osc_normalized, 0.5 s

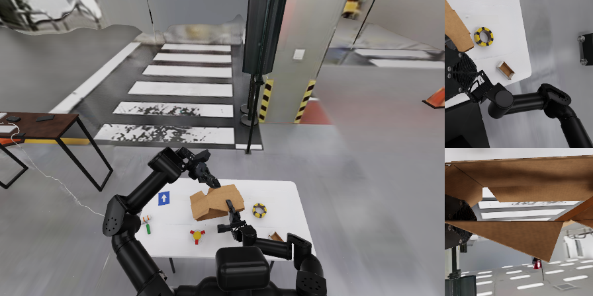R 564 18 158, 93 32 -18, 22 -6 97, 4. L 452 83 519, -17 -70 -69, -97 24 0, 0. Camera -52 58 1299, 70 1 -71, 3 -100 2

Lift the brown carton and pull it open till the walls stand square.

[-0.108, -0.130, 0.139, 0.301, 0.320, 0.236, 1.00, 0.000, 0.000, 0.000, 0.000, 0.000, 0.000, 1.00]
